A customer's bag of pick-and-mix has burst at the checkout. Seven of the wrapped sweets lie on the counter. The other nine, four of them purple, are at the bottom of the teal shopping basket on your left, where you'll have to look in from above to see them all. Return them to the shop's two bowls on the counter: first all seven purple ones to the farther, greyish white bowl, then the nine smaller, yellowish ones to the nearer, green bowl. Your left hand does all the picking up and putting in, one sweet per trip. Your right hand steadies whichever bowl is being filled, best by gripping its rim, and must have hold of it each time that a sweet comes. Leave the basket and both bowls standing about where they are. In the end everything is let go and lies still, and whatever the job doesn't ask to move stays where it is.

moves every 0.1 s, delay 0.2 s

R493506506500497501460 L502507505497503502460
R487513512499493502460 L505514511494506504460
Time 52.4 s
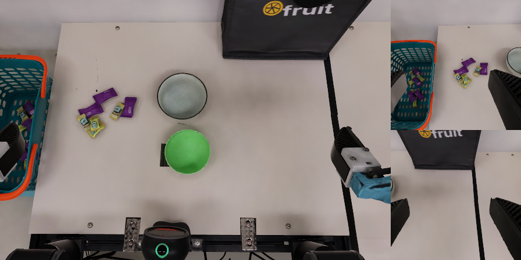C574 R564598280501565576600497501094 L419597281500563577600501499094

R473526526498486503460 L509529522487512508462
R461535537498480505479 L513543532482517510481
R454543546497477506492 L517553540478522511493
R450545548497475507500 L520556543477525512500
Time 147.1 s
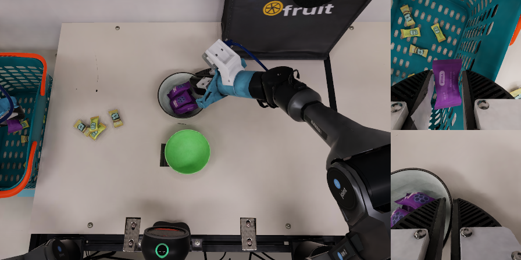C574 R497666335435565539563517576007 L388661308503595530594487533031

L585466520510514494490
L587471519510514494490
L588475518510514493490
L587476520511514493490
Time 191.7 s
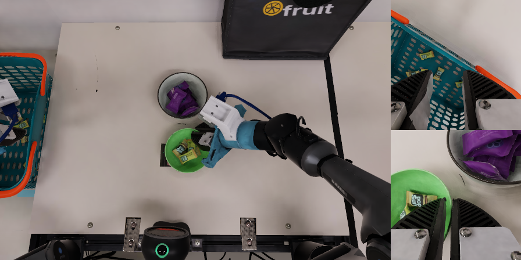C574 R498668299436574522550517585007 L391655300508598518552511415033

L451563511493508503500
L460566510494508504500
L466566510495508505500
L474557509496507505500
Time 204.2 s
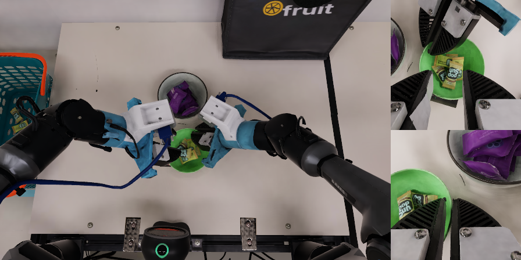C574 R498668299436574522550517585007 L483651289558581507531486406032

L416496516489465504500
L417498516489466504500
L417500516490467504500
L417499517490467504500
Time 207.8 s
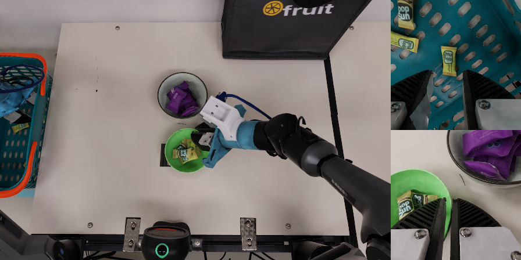C574 R498668299436574522550517585007 L375701324500600500568500573032

hold
L498513500
L497525500
L497534499
L498541497
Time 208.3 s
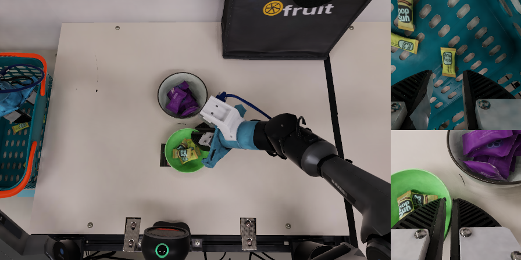C574 R498668299436574522550517585007 L374701324499600501568500573032

L499535496
L499528496
L499518496
L499511496
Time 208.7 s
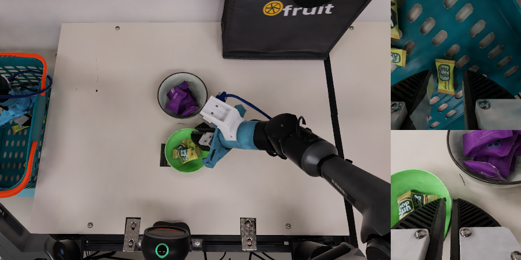C574 R498668299436574522550517585007 L374711325499600501568500573032

L499507496
L499507496
L499507495
L499507495
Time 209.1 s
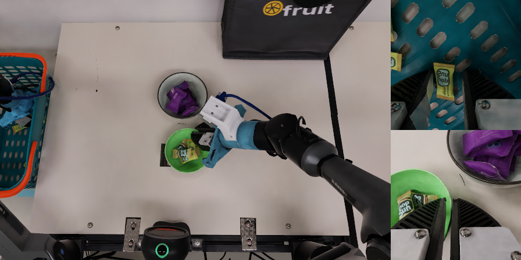C574 R498668299436574522550517585007 L374713325499600501568500573032

L500505496
L500505497
L500505497
L500504497
L500504497499500499467
L500504497499499499467
L501504497499499499478
L502504497498500499478
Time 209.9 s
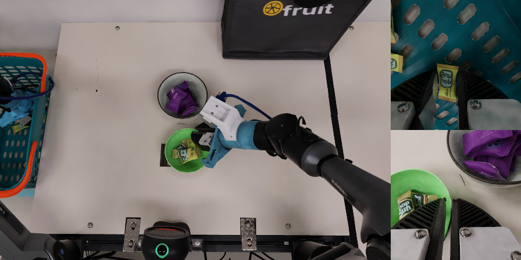C574 R498668299436574522550517585007 L374714325499600501569500573022

L502504497498500499478
L502504497
L502504497
L502504497
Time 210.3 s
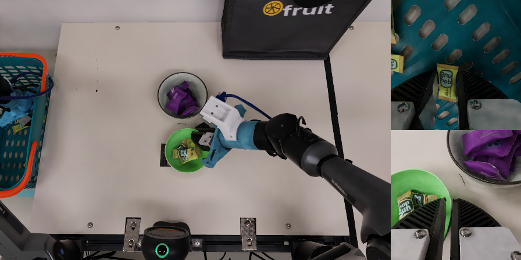C574 R498668299436574522550517585007 L373714325499600501569500573022

L502504497
L502504497
L502504497
L502504497
L502504497
L503493496500502498490
L503482494501505497490
L504459489504510495490
L505435487507514494490
L508417489510518494490
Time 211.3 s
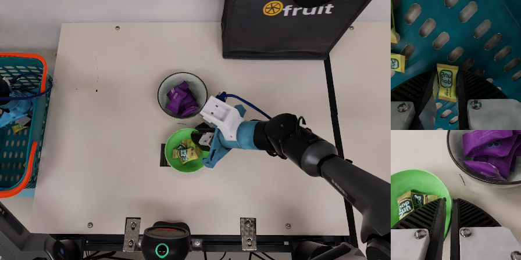C574 R498668299436574522550517585007 L373712323501600501571499570022

L512410489512520494490
L519412485512522494490
L526414482513524495490
L537419480513526496490
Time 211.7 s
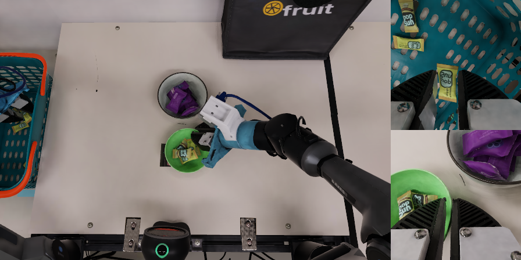C574 R498668299436574522550517585007 L374688320508599511583488555022

L545423480514528496490
L558434479514530497490
L568443478515531497490
L579457478514532497490
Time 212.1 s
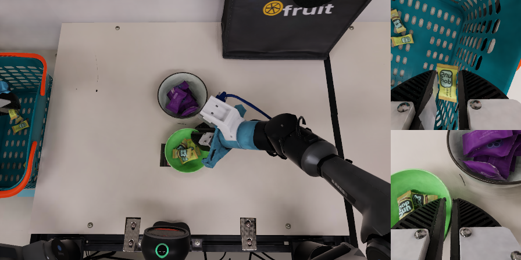C574 R498668299436574522550517585007 L383663315516596522594478527022

L585467479514532497490
L588477479513532496490
L588482479513531496490
L588486479513531496490
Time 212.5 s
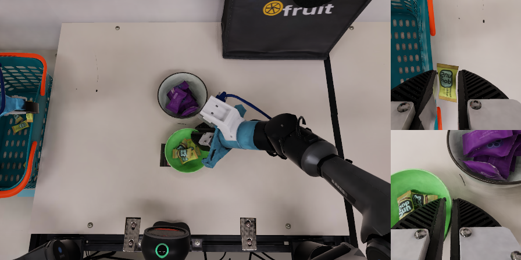C574 R498668299436574522550517585007 L406651308527592529596475490022

L587488480514530497490
L586489481515530497490
L585489480515530497490
L585491480514530497490
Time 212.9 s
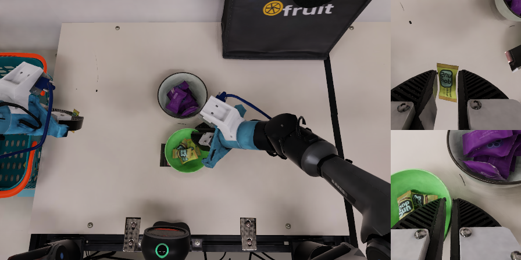C574 R498668299436574522550517585007 L434648301540587528585476454022

L584492480514531496490
L583496479514532497490
L583500478514533497490
L576512478514534499490
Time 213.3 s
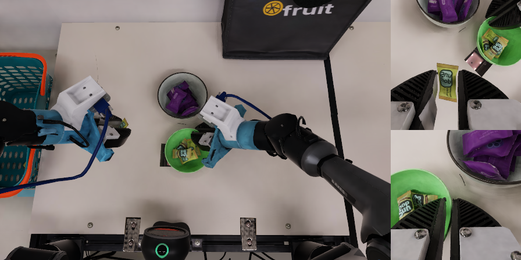C574 R498668299436574522550517585007 L461647296551582524562483423022

L568521479514534501490
L547529485514531504490
L530534490513527506490
L514528496510520505490
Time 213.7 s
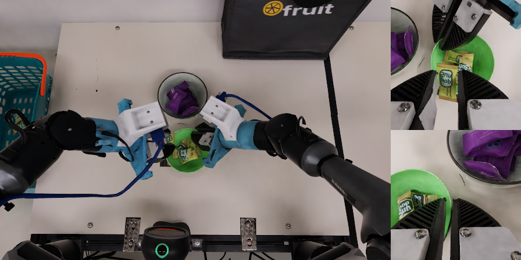C574 R498668299436574522550517585007 L484653289558580514527497404022

L506521497507514504490
L503510496503508501490
L503502496501504500490
L504498495
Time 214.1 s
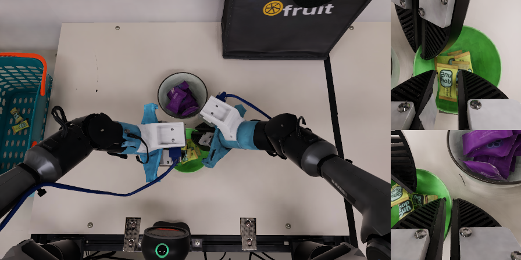C574 R498668299436574522550517585007 L489664289555583510504509400022

L503497495
L503496495
L504496495
L503496495
L502496496
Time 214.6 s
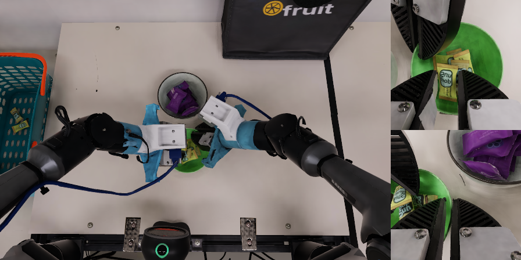C574 R498668299436574522550517585007 L489665289555583509502509400022

L501497498
L501497499
L500498499
hold
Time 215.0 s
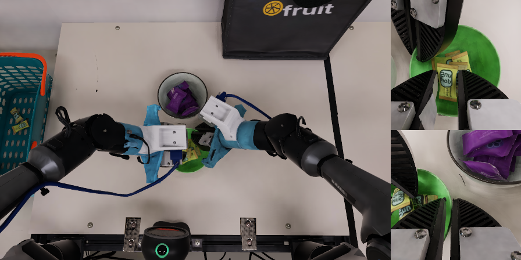C574 R498668299436574522550517585007 L489664288555583509502509400022

hold
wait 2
L500500500500500500514
L500500500500500500512
L500500500500500500509
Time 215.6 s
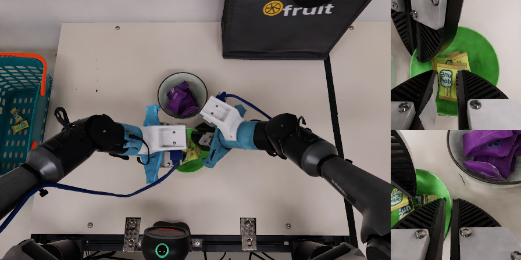C574 R498668299436574522550517585007 L489664288555583509502509400023

hold
hold
hold
L500489500498493498500
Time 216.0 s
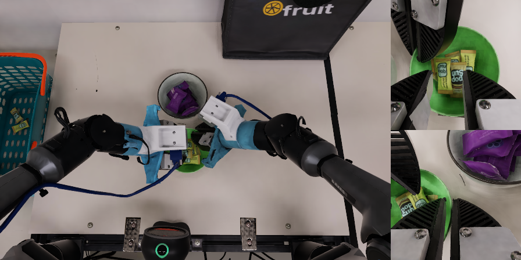C574 R498668299436574522550517585007 L489664288555583509502509400033

L499477501496487496500
L481466502493477495500
L463462502490471495500
L439470502488466497500
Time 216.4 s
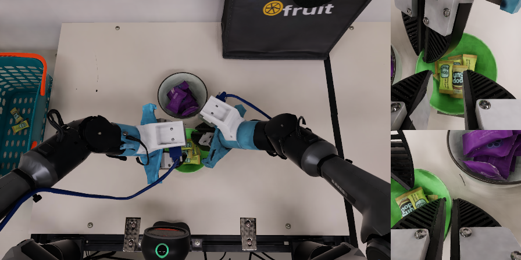C574 R498668299436574522550517585007 L489659288557581513513506401033

L423480503487464500500
L414492502487465503500
L411498500487466504500
L410502499487466505500
